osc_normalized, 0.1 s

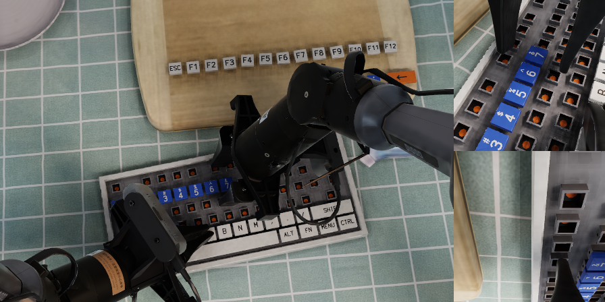R 265 18 33, -10 48 -87, -99 -16 2, 43. L 200 51 31, 43 -69 -58, -85 -53 0, 0. Camera 12 5 872, 33 1 -94, -3 -100 -3

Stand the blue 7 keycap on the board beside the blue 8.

[-0.001, -0.002, -0.003, 0.000, -0.002, 0.004, 1.00, 0.000, 0.000, 0.000, 0.000, 0.000, 0.000, 1.00]
